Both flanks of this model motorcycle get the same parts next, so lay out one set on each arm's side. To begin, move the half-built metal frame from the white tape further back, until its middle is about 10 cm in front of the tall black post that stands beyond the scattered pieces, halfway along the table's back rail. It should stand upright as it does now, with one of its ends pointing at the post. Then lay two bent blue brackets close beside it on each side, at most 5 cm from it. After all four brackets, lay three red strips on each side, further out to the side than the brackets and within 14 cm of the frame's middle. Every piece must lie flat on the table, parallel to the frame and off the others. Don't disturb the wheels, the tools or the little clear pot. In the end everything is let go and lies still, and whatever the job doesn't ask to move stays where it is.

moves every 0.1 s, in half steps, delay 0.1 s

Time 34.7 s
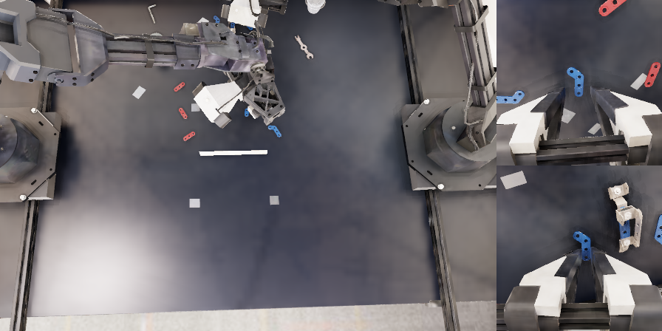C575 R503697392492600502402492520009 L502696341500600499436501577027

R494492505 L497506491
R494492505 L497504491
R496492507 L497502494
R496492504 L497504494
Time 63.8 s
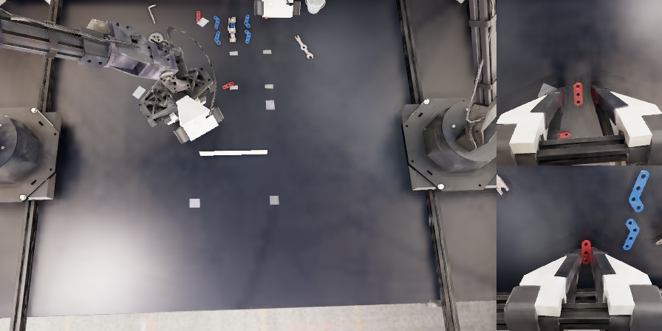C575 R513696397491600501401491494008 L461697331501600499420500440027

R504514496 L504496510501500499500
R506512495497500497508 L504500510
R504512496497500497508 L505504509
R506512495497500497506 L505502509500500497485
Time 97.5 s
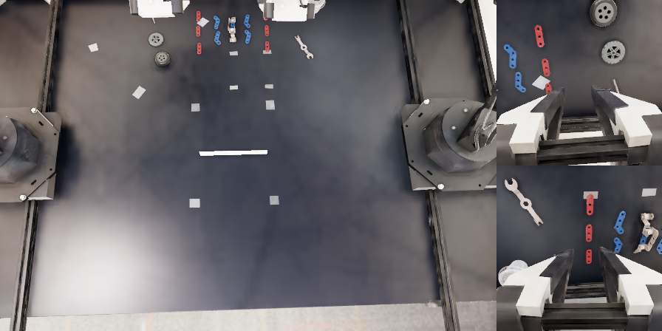C575 R517678382491600501401491495026 L456677385501600498400501491027

R498500504
R497500506
R497500506
R498502504
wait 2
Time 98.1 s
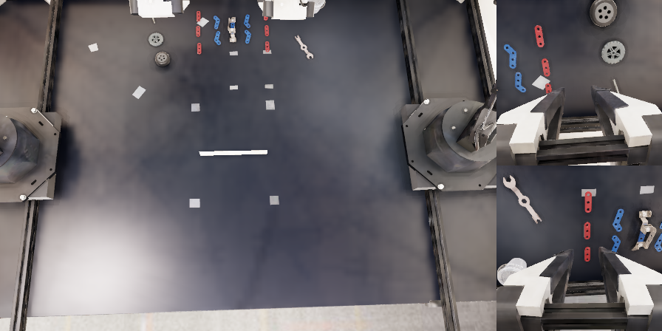C575 R516678382490600501401490495026 L456677385501600498400501491027

hold
hold
hold
hold
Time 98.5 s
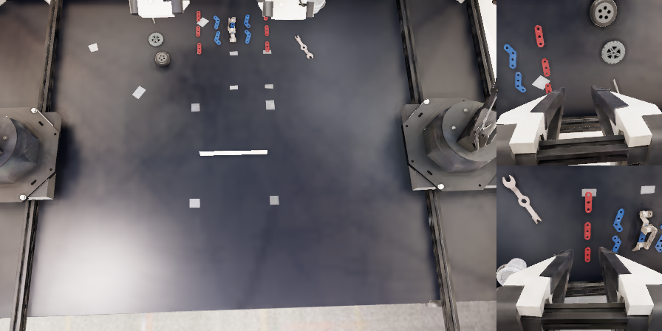C575 R516678382491600501401491495026 L456677385501600498400501491027

hold
hold
hold
hold
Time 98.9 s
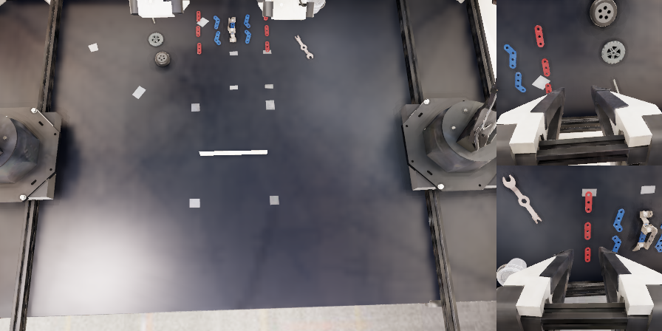C575 R516678382491600501401491495026 L456677385501600498400501491027

hold
hold
hold
hold
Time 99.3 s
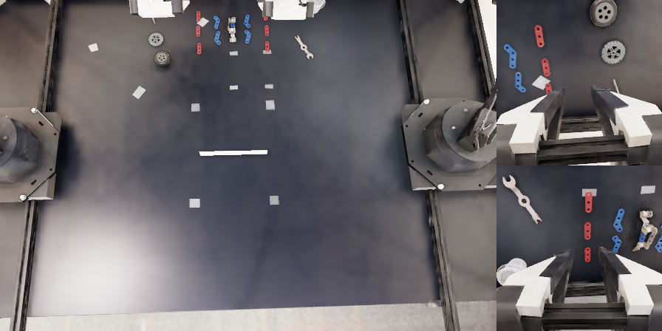C575 R516678382491600501401491495026 L456677385501600498400501491027

done
